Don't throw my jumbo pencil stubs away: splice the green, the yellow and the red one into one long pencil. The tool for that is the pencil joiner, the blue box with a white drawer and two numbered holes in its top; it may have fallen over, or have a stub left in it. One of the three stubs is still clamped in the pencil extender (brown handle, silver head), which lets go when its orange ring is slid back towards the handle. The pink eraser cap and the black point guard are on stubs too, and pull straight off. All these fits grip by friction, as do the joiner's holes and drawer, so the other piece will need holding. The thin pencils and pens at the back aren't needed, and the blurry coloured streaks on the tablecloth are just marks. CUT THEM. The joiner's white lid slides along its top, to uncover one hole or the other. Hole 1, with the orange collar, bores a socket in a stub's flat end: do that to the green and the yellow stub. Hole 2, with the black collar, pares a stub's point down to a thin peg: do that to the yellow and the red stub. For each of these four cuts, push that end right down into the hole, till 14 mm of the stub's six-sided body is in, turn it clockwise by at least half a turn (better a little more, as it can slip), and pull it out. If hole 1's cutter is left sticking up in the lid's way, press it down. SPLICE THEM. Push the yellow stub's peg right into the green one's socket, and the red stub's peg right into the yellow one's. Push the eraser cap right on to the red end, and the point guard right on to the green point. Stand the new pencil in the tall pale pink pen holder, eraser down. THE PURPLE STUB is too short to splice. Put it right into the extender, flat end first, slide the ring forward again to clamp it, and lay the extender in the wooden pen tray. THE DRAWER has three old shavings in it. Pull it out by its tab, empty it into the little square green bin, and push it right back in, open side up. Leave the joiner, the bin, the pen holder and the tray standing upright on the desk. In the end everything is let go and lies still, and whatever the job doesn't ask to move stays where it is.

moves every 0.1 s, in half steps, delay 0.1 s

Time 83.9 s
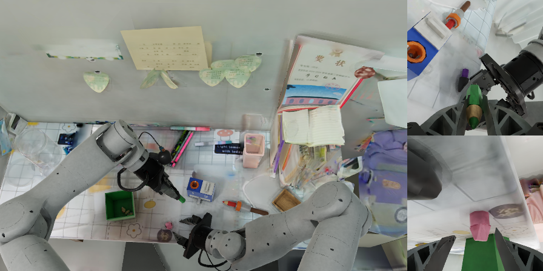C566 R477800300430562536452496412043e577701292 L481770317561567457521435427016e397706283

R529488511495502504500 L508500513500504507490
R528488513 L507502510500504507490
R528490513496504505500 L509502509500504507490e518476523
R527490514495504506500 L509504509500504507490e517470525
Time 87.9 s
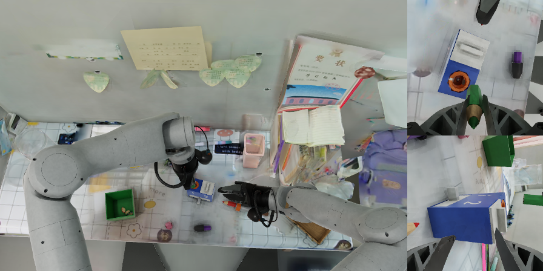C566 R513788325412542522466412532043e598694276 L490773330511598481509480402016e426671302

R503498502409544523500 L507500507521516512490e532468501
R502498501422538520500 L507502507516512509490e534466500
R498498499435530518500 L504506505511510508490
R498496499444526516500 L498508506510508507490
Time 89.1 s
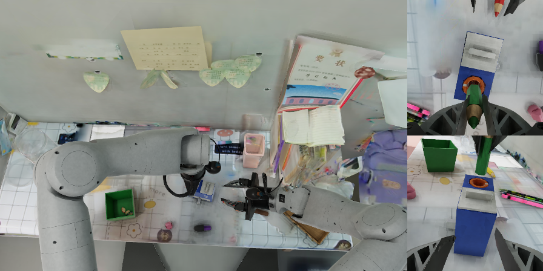C566 R513788325412542522519489597043e597693277 L492777331501600498497498400016e435663302

R500498503481510506500 L496508505504502505490
R502498504490506503500 L496502505
R504500505
R504498505
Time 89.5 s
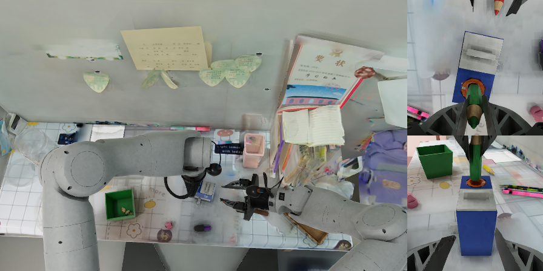C566 R513788325412542522524500597043e597693277 L492778331500600499495499400016e438662302

R502498504
R502498504
R502498504
R502498504
R502498504
R502498504
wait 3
R484508505500500500520
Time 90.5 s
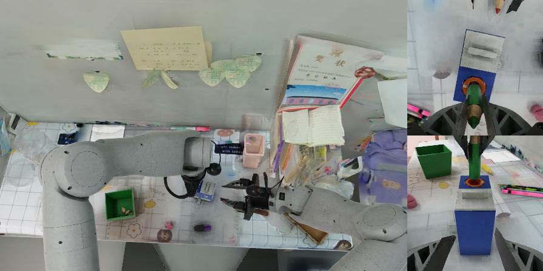C566 R513788325412542522525500597043e597693277 L492778332499600500496500400016e439662302

R467516511500500500520
R470514503500498500511
R476512502
R476514505
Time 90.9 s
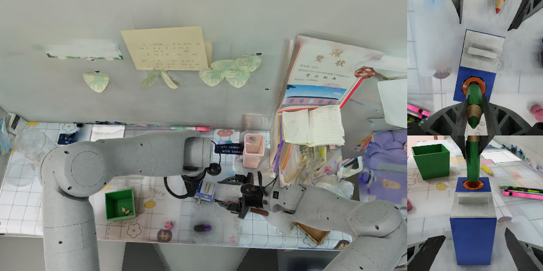C566 R509790327412542522525500597063e594695280 L492778332499600500496500400016e439662302

R473512503
R486508502
R489506502
R486506502
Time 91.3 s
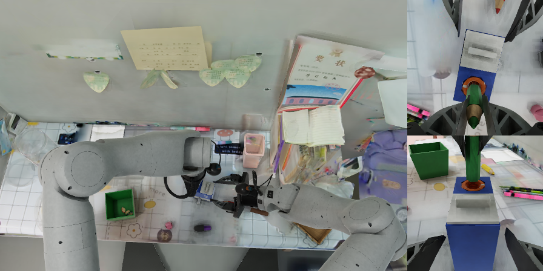C566 R505792328412542522525500597063e592697282 L492778332499600500496500400016e439662302

R484508501
R486508502
R487508501
R486506502
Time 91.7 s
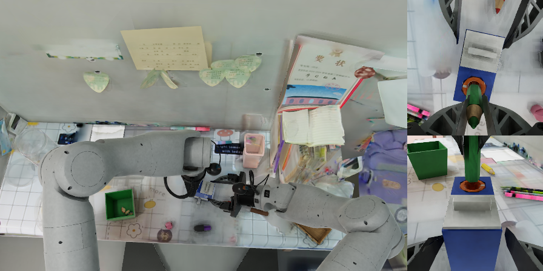C566 R503793329412542522525500597063e591698283 L492778332499600500496500400016e439662302

R490506500
R494502501
R497502498
hold
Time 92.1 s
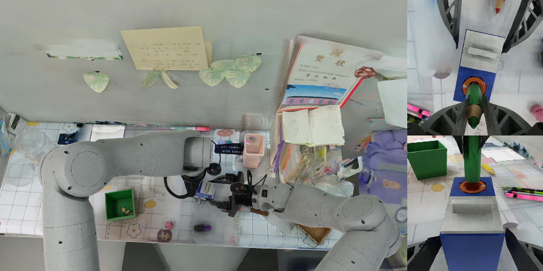C566 R501793329412542522525500597063e590699283 L492778332499600500496500400016e439662302

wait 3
R498500499500500500466
R498500499500500500466
R498500499500500500479
R500500500500500500487
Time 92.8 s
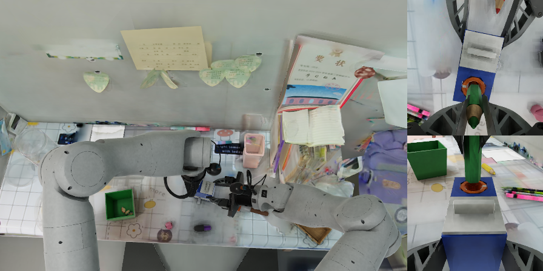C566 R501793329412542523525500597044e590699283 L492778332499600500496500400016e439662302

R500500500500498500487
R500500500500498500487
hold
hold
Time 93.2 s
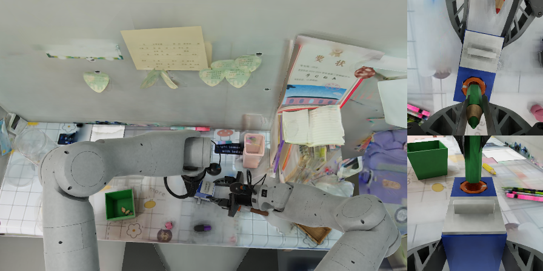C566 R501793329412542522524500597044e589699283 L492778332499600500496500400016e439662302

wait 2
L502504501
L502508504
L500512503503500500490
L500512500
L500512493e516494499
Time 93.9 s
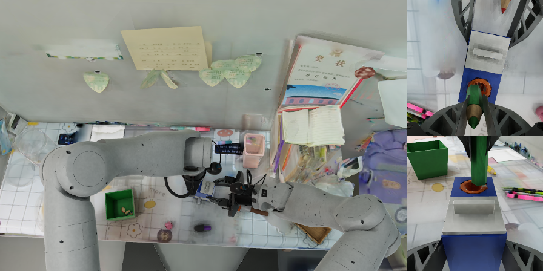C566 R501793329412542522524500597044e589699284 L492779333499600502496501400016e439662303

L501508496e518490498
L498506499
L498510499
L498514499
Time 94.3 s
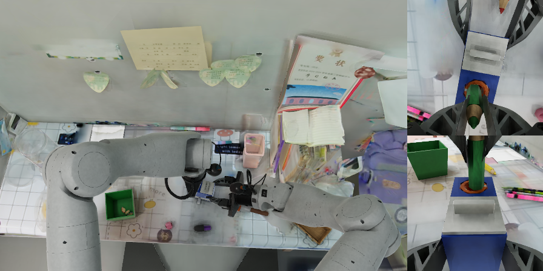C566 R501793329412542522524500597044e589699284 L492780332499600501496501400016e441661302

L498516499
L500500500
hold
hold
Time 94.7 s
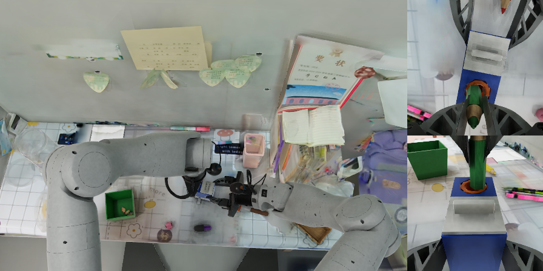C566 R501793329412542522524500597044e589699284 L492780333499600501496501400015e441662302

hold
L500504500
L500506500
L500504500
L500504500
L500504500
L500504500
L500504500
L500504500
L500504500
L500504500
L500506500
L500506500
L500506500
L500506500
L500506500
L500506500
L500506500
L500506500
L500506500
L500506500
L498500499
L498496499
L498494496
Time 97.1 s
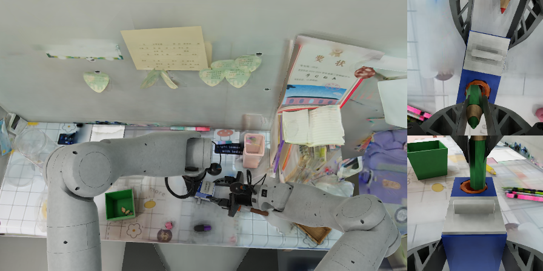C566 R501793329412542522524500597044e589699284 L492780333499600501496501400016e441661302

L497492493
L498494496
Le507492497
Le508494499
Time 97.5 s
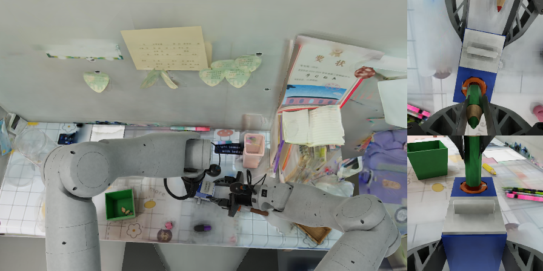C566 R501793329412542522524500597044e589699284 L492780332499600501496501400016e441660302

hold
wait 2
L503500500
L504502498498498499490
L503504500
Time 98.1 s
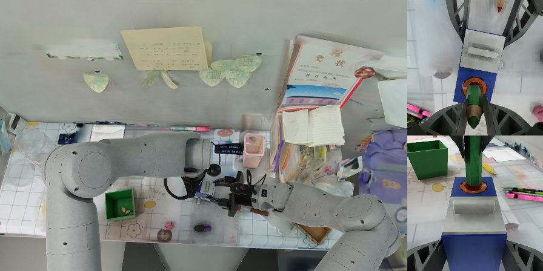C566 R501793329412542522524500597044e589699284 L492779332499600501496501400016e442660302

L502506501
L503508500
L501508498
L501508498e510498500
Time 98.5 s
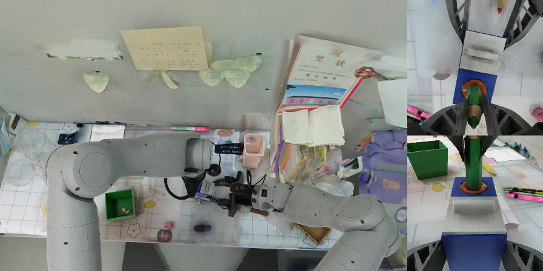C566 R501793329412542522524500597044e589699284 L492780332499600500496500400016e442660302

L500510500e512500501
L500508500
L501508498
L503510500
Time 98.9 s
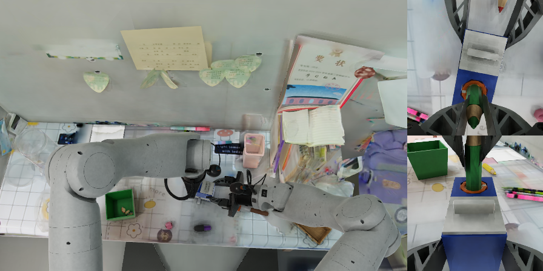C566 R501793329412542522524500597044e589699284 L492781332499600501496500400016e443660302

L501514498
L501514498
L501514498
L501514498
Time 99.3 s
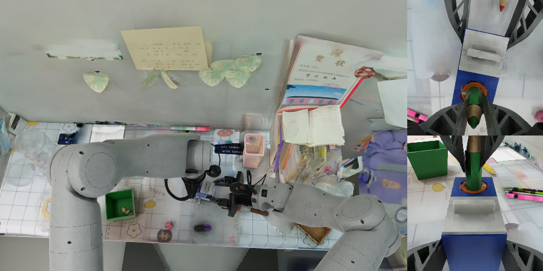C566 R501793329412542522524500597044e589699284 L492783332499600501497501400016e443661302

L501508498
L501506498
L501504498
L501504498
L501504498
L501504498
L501504498
L501504498
L501504498
L501506498
L501506498
L501506498
L501506498
L501506498
L501506498
L501506498
L501506498
L501506498
L501506498
L501506498500542500490
L501506498500584500490
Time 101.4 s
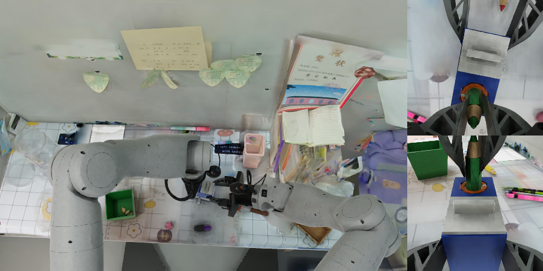C566 R501793329412542522524500597044e589699284 L492784332500600500491500400016e444662302

L501506498500598500490
L501506498500598500490e517496497
L501506498500598500490e510500500
L501506498500596500490
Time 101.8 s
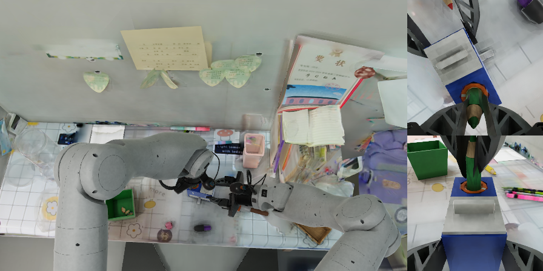C566 R501793329412542522524500597044e589699284 L492784332500600500429500430016e449658301

L501506498502596501490
L500506497502596501490
L500506497500596500490e498506503
L500506497500594500490e486512505
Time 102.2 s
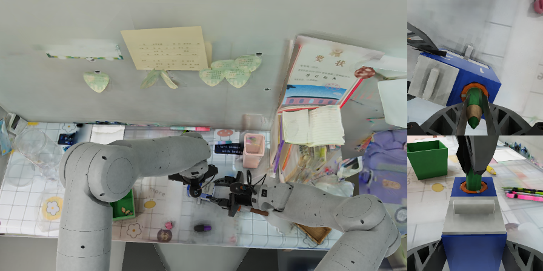C566 R501793329412542522524500597044e589699284 L492784332500600501400500495016e452657300

L500506497498594499490
L500506497499596502490
L500506497499594502490
L500506497500594500490e471522509
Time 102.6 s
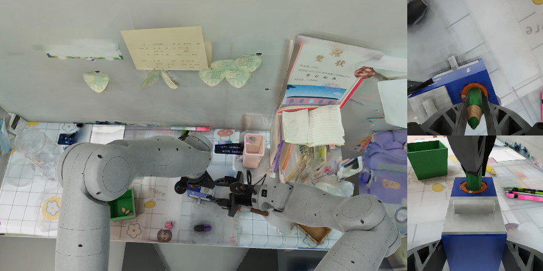C566 R501793329412542522524500597044e589699284 L492784332499600500422499563016e450658301

L500506497498594499490e474518508
L500506497498598499490
L500506497498602499490
L498506499500604500490
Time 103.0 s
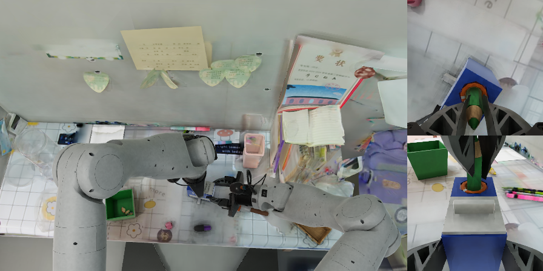C566 R501793329412542522524500597044e589699284 L492784332500600500479500598016e448659302

L500506500502602501490
L500506500500600503490
L500506500499598502490
L500506500500598500490e519496494
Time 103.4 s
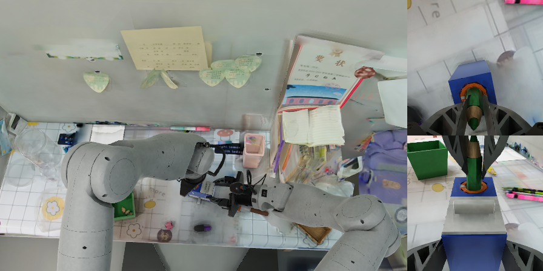C566 R501793329412542522524500597044e589699284 L492784332500600500552500586016e453656300

L498492499500556500490e504490495
L500476497502514501490
L501456498
R503502502 L505442504
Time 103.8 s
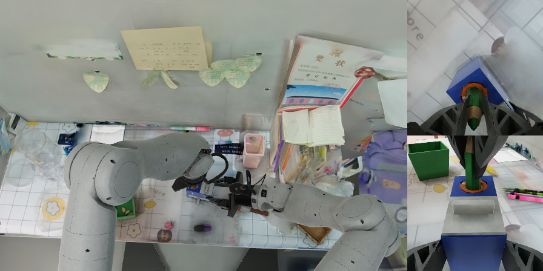C566 R501793328412542521523500597044e589699284 L491781331499600500577501564016e455654298

R502500504 L503462502
R502500504 L505484504
hold
hold
